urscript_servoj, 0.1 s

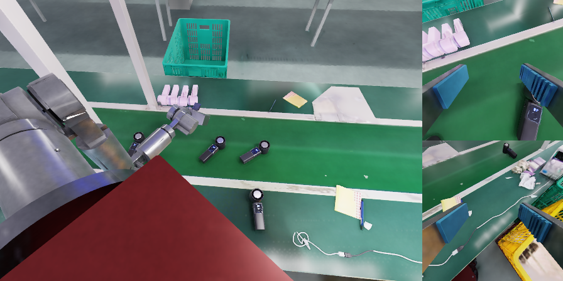R joints 113 -86 73 77 -8 -54 -159, 511 -399 233, 74 -5 -67, -4 -100 3, 74. L joints -91 -92 80 -86 14 47 -14, 468 544 152, 61 26 -75, 34 -94 -5, 74. Torso joints 333. Base. Head 43 56. Camera 40 55 881, 41 39 -82, 69 -73 -1
servoj([1.9670, -1.5086, 1.2815, 1.3511, -0.1380, -0.9344, -2.7665]) # right
rq_move(0) # right
servoj([-1.5921, -1.6017, 1.4023, -1.5044, 0.2427, 0.8183, -0.2483]) # left
rq_move(0) # left
set_torso([0.333])
set_base([0.000, 0.000, 0.0000])
set_head([0.7500, 0.9790])

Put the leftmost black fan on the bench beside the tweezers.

servoj([-1.6776, -1.6284, 1.2372, -1.3967, 0.2043, 0.8368, -0.1871]) # left
set_base([0.000, 0.000, 0.0003])
set_head([0.7487, 0.9782])
